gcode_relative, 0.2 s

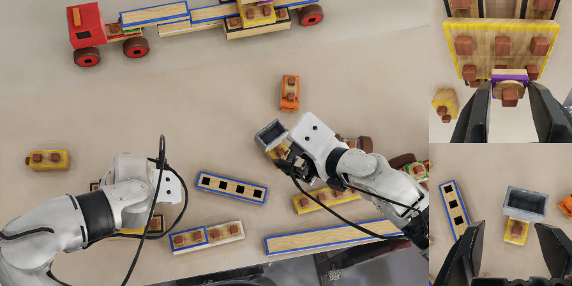R 316 -129 107, 46 52 -72, 75 -66 0, 47. L 258 161 82, -2 25 -97, -100 2 3, 31. Camera 70 17 929, 31 -3 -95, -10 -100 0

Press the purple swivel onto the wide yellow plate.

T1 G91 G1 X0.0 Y0.0 Z0.0 A0.0 B0.0 C0.0 S47.3
T2 G91 G1 X1.0 Y-0.2 Z-0.5 A0.0 B-0.4 C-0.1 S0.0
